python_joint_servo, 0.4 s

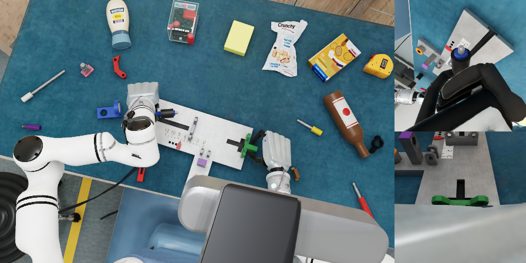R joints 26 -104 23 -93 -45 58 -34, 391 -126 30, 6 76 -65, 100 -9 -1, 23, tips -30 82 134, -35 120 133, -30 80 72, -46 83 67, -64 89 60. L joints -60 -95 -62 -94 -33 92 97, 414 164 118, -21 -50 -84, 84 35 -41, 14, tips 33 85 132, 38 115 130, 32 81 71, 49 85 65, 65 90 57. Camera 194 1 1125, 19 4 -98, 20 -98 0
right.servo_j([0.455, -1.809, 0.403, -1.626, -0.787, 1.007, -0.591])
right.gripper.move(0.023)
right.move_thumb(-0.030, 0.082, 0.134)
right.move_index(-0.035, 0.120, 0.133)
right.move_middle(-0.030, 0.080, 0.072)
right.move_ring(-0.046, 0.083, 0.067)
right.move_little(-0.064, 0.089, 0.060)
left.servo_j([-1.054, -1.657, -1.079, -1.635, -0.583, 1.601, 1.694])
left.gripper.move(0.014)
left.move_thumb(0.033, 0.085, 0.132)
left.move_index(0.038, 0.115, 0.130)
left.move_middle(0.032, 0.081, 0.071)
left.move_ring(0.049, 0.085, 0.065)
left.move_little(0.065, 0.090, 0.057)

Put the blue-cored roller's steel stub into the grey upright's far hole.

right.gripper.move(0.028)
left.servo_j([-1.300, -1.743, -1.153, -1.275, -0.779, 1.384, 1.998])
left.gripper.move(0.000)
left.move_thumb(0.033, 0.084, 0.132)
